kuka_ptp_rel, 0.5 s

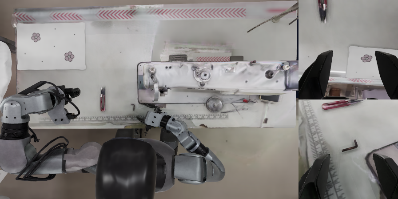R joints 6 -36 35 -43 1 24 30, 128 15 27, 29 85 -44, 94 -33 -1, 54. L joints -70 110 -48 -5 2 -75 -73, 198 261 149, 17 1 -99, -11 99 -1, 54. Camera 198 -35 768, -3 2 -100, 3 -100 -3

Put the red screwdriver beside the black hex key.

R: PTP_REL {A1 15.91, A2 -4.92, A3 -14.25, A4 3.28, A5 7.03, A6 -16.01, A7 -3.18}
R: GRIP(54.6)
L: GRIP(54.5)
